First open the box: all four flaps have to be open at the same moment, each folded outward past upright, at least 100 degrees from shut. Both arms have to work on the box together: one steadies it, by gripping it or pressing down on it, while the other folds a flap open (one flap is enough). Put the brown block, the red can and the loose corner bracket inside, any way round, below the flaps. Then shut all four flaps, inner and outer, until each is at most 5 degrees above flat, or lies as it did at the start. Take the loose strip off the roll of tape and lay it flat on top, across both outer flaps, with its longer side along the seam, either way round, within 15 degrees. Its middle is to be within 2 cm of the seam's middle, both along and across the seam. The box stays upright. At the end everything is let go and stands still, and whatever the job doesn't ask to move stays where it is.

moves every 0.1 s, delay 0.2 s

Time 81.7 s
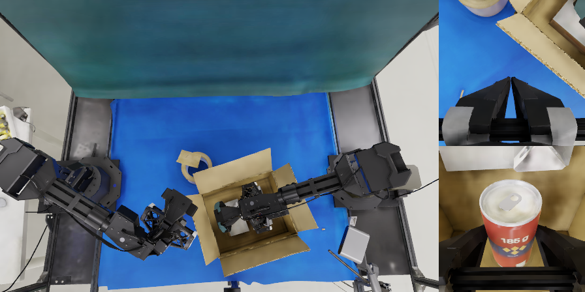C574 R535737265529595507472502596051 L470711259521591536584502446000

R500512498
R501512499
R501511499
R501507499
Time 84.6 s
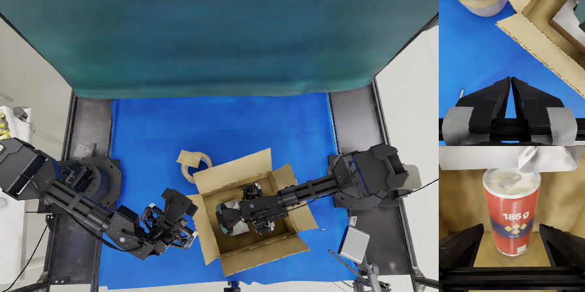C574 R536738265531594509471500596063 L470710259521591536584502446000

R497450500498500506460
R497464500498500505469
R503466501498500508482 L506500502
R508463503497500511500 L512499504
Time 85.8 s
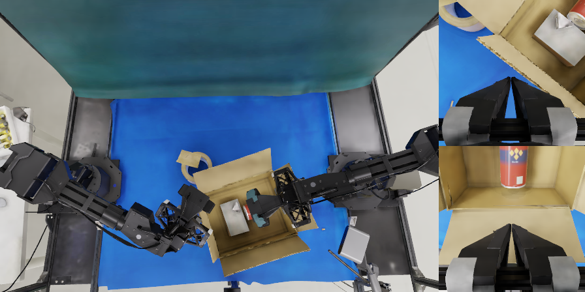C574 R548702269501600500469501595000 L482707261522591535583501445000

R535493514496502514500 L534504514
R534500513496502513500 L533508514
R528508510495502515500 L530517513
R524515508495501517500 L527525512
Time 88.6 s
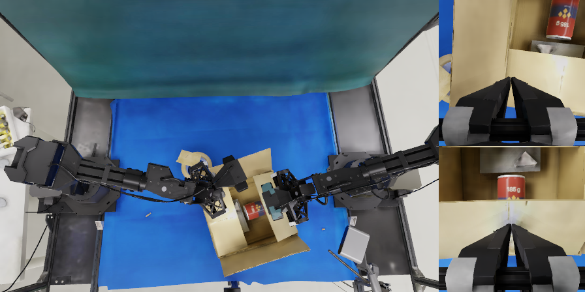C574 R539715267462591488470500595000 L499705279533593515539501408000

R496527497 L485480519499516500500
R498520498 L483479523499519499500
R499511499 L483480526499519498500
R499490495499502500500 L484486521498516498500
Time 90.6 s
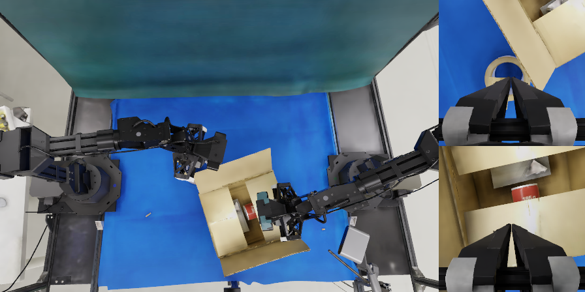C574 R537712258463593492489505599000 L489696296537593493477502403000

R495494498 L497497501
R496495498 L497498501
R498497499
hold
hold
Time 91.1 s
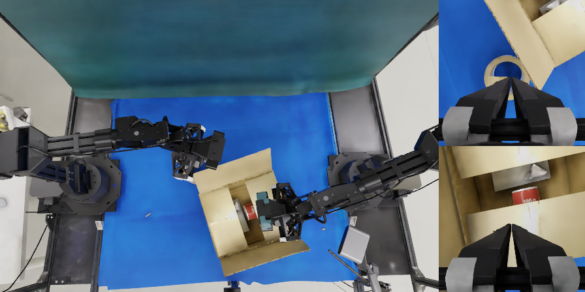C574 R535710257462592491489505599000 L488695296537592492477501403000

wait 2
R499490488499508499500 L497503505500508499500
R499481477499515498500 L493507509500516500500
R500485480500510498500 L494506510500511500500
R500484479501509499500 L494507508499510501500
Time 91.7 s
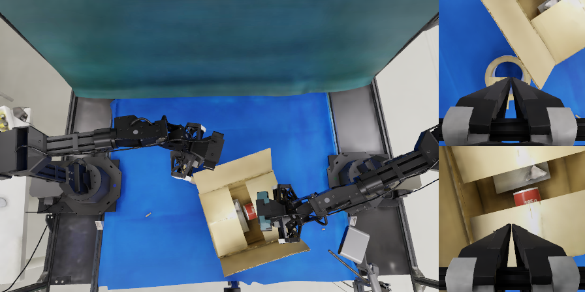C574 R535708255462592493497506600000 L487696297538592490470502405000

R499481478501514499500 L493509504498514501500
R500482479502512499500 L494509504498513501500
R502483475502511499500 L494513504498513501500
R501483472501514499500 L494517502497515502500
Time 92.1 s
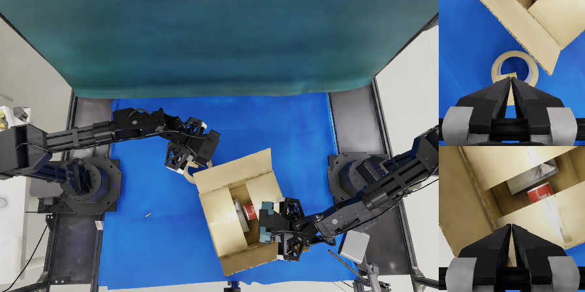C574 R535701246462593498513507599000 L485697300536592484455502411000

R501486476501512500500 L495518502497513502500
R501490474502512500500 L496529499497511502500
R500493473502514499500 L496539496496512502500
R500496475502512499500 L498538496496510502500
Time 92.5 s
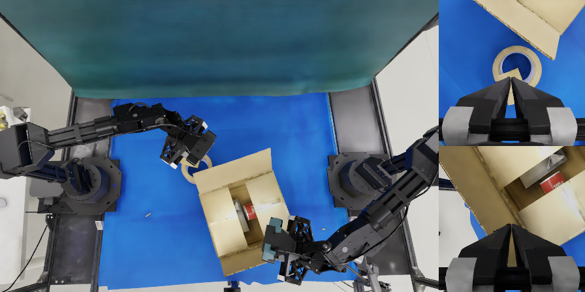C574 R536695237463593504529507595000 L483701301534591477440502420000

R500501475503513500500 L501523487497505502500
R498504473504517500500 L505512479498501502500
R498512473505519500500 L508501470498500503500
R498519474506518500500 L509494464499501503500
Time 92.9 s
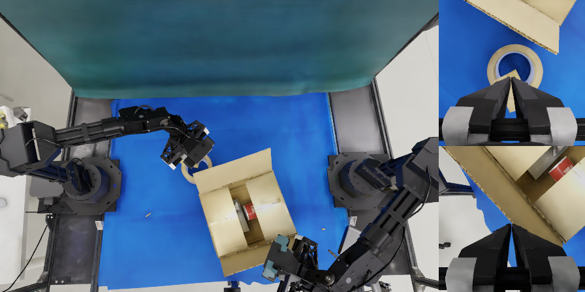C574 R536694226465593512546506588000 L482709300532590472433501426000

R497529485506514500500 L510488463
R497536494506511501500 L512485464
R497535500505508501500 L512485466
R498523503504504501500 L512492463
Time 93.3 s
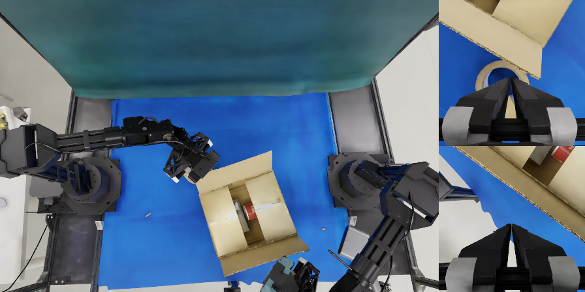C574 R536702217469592523564502577000 L485707290530591472433499426000

R501512504503501499500 L513499459
R502504505 L513503462
R502503506 L512514465
R502503506 L512523467
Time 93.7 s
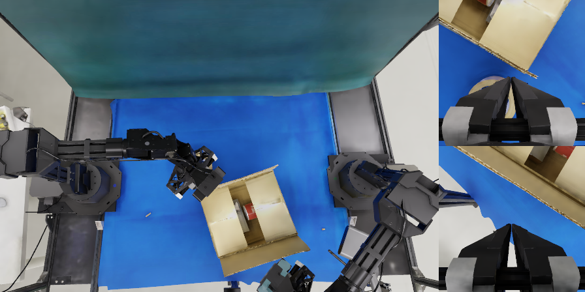C574 R535708216469591527568501574000 L488704278530591472433500426000

R502503506 L511524472
R501501505 L506532476
R500500503 L504539481
R500499502 L502533487
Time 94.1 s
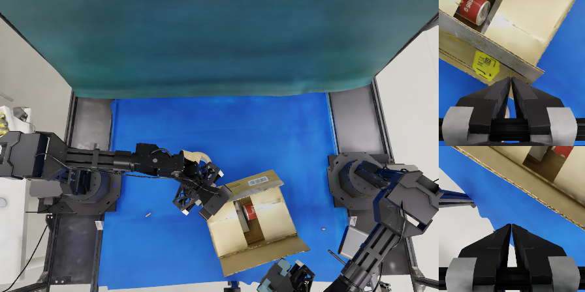C574 R535709217470591527568500574000 L492709269532590472432501426000

R497498512 L500530489
R494498522 L500530492
R490488531 L499525493
R486479537 L498515494
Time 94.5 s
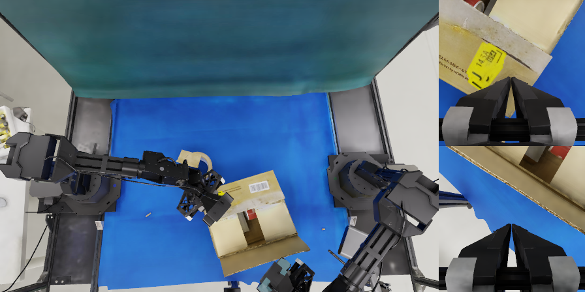C574 R535711219471591529567498574000 L494718266532591472433501426000

R490482527 L497510495
R491486527 L494497501499500502540
R491488531 L491483507498499502540
R489488535 L489474511498498502540
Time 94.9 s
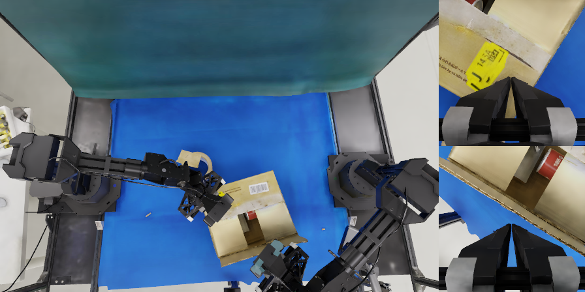C574 R532707229471591529567498574000 L494720266532590472433500426005

R488497536 L487479523498494500534
R490507533 L484490530498492498521
R490513532 L480500534497491498508
R493509523 L485503524498494499500
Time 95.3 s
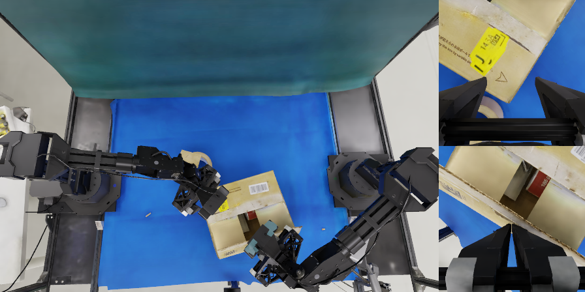C574 R528706240471591529567498574000 L489715271532590471436498424060

R494513517 L485502524498494499500
R495518513 L482502526499493499500
R495523514 L479501533499491499500
R495517512 L484501524499494499500
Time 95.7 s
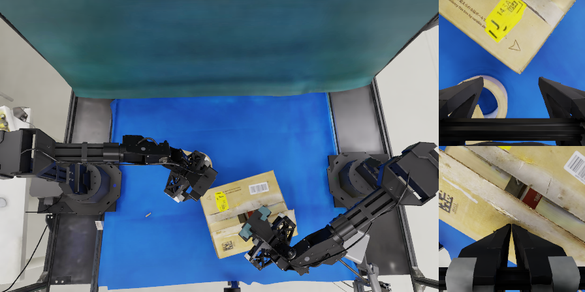C574 R526712247471591529567498574000 L483715281536589472442498418064

R497516508 L484504524499494500500
R498518504 L481507526499493500500
R498521503 L478508533499492499500
R498517503 L484506523499494500500
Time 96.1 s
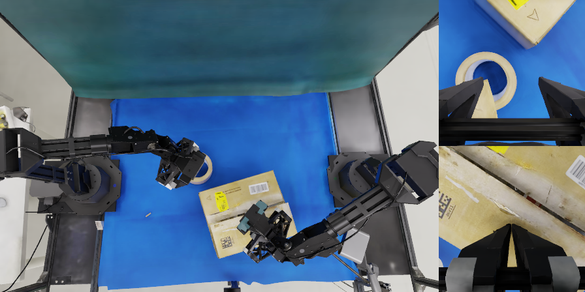C574 R525717250470591528567500574000 L477715291540588475449499414064

R499511503 L484505523499493500500
R499508503 L481506525499493500500
R499508502 L478506532499491500500
R499508502 L484505524498492500500
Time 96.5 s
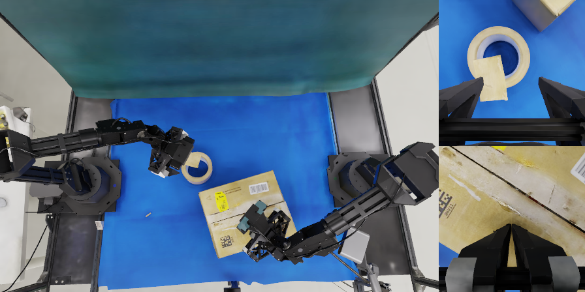C574 R525720251469591528567500574000 L471716300544587479456500410064

R503495506500501499540 L486517517498494501500
R507482510500501498540 L487528514498495501500
R511472513500502498540 L486534516498494501500
R518475519499502498534 L491526511498496501500
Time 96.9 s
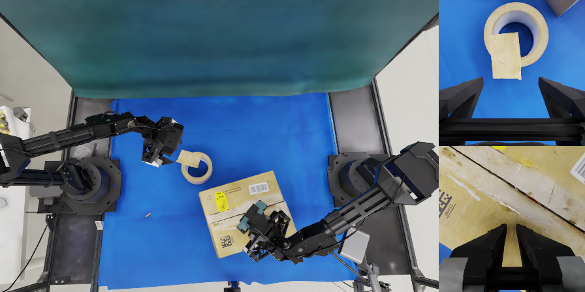C574 R526719251470591528567499575020 L465719309547587483464501407064

R524482523498501498521 L495516503497498502500
R528489526498501497509 L499510498497499502500
R529492527498501497500 L499509497497500503500
R531494527 L499508497498500503500
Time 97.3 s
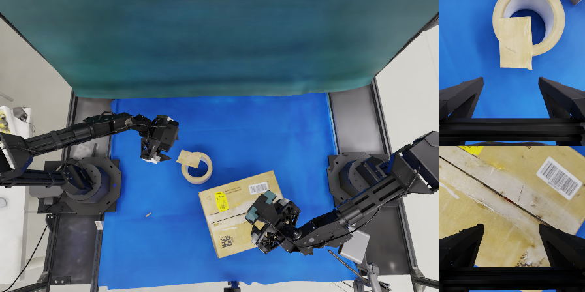C574 R532712258473592528567497574063 L462724313549586485469502405064

R530495527498500499500 L499508497498500503500
R530494526 L500505497
R531494526 L499504498
R530493525498500500500 L500502498
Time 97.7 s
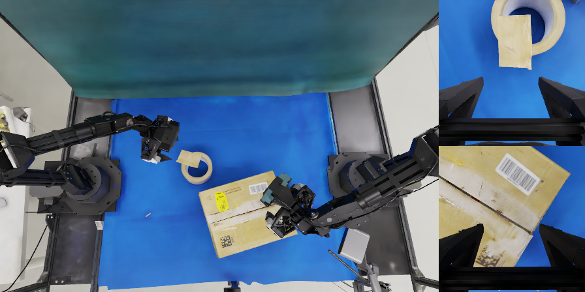C574 R543710267475593527567497575063 L462725313548587485469500405064

R530494526499500501500
R530494526
R530495525499500501500
R530496526
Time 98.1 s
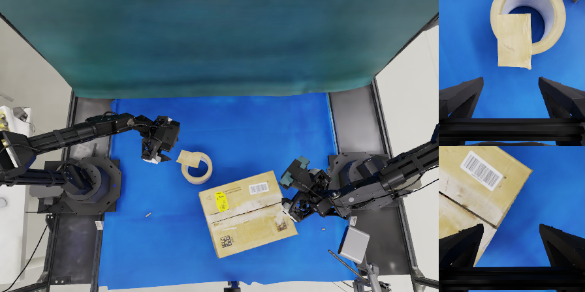C574 R554706277473593525566499575063 L462726313547587484469499405064

R530498526500502500500
R528499523
R519501515
R515502512501501499500
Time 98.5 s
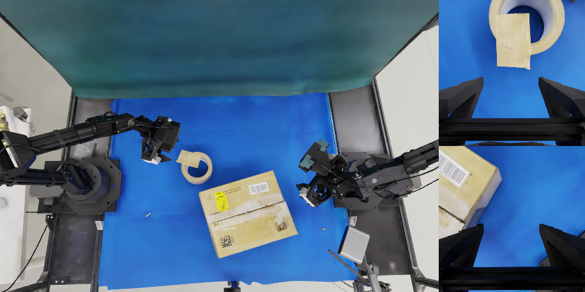C574 R564703286470592525566501575063 L462726313547587484469499405064

R514501511
R513501512501501500500
R511501511
R508502508
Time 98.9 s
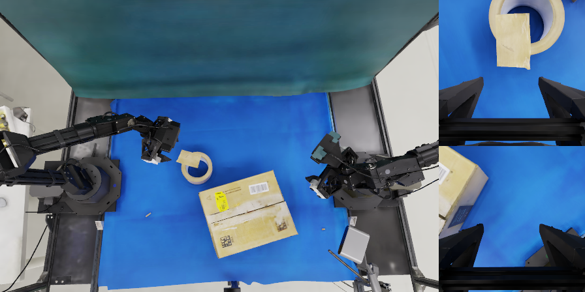C574 R570703291469592526566501575063 L462726313547587484469499405064

R506502506501501499500
R506503506
R505503506
R505502506501502498500
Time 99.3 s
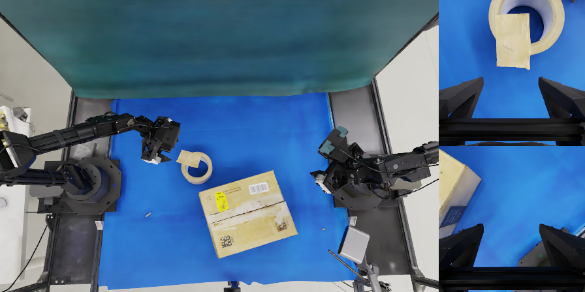C574 R574702294468591526567502575063 L462726313547587484469499405064

R505502505
R502502503
R500503501
R499504500
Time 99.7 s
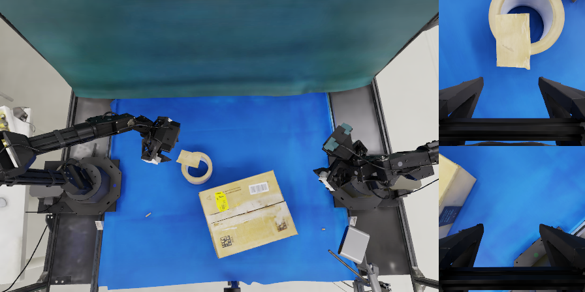C574 R576702295468591527567502574063 L462726313547587484469499405064

R498504500
R498503500
R498503500
R498503500
R499502500
R499501500
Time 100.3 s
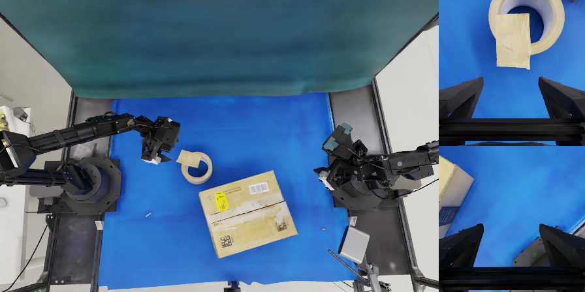C574 R576702296469591528568501574063 L462726313547587484469499405064

hold
hold
hold
hold
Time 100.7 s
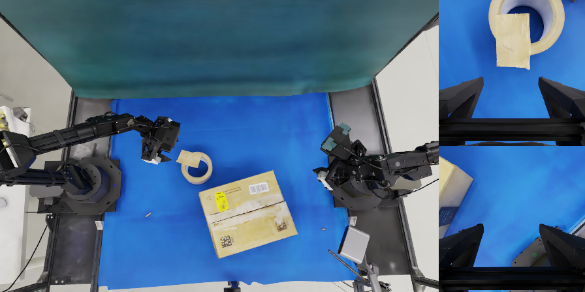C574 R576703296470591528568500573063 L462726313547587484469499405064

L507508497
L513516493
L514519492
L512519493
L507517497
L504515499
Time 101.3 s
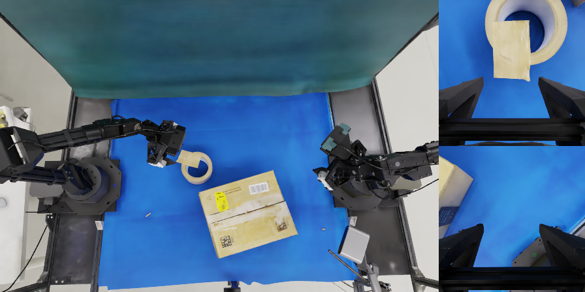C574 R576703296470591528568500573063 L466731311547587484469499405064

L501514500
L501513499
L500509499
L500504499
